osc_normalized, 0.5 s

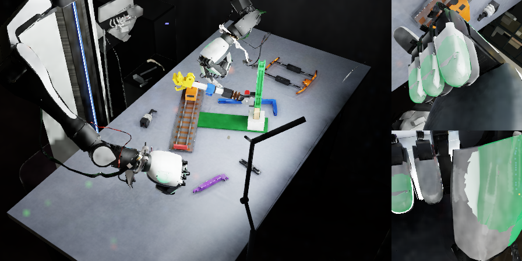R 463 -216 36, -26 67 -70, -93 -36 0, 37, tips 34 102 73, 35 41 79, 22 75 8, 38 73 -4, 53 71 -16. L 331 254 37, -24 11 -97, -37 -93 -2, 33, tips 26 -102 79, 26 -43 82, 19 -74 16, 36 -73 4, 52 -73 -7. Camera 999 -866 1044, -40 59 -70, 83 56 0

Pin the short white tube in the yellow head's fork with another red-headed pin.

[-0.016, 0.045, -0.105, 0.000, 0.000, 0.000, 0.29, 0.000, 0.000, 0.000, 0.000, 0.000, 0.000, 0.000, 0.000, 0.000, 0.000, 0.000, 0.000, 0.000, 0.000, 0.000, -0.020, -0.020, -0.104, -0.012, -0.007, 0.024, 0.36, 0.000, 0.000, 0.000, 0.000, 0.000, 0.000, 0.000, 0.000, 0.000, 0.000, 0.000, 0.000, 0.000, 0.000, 0.000]
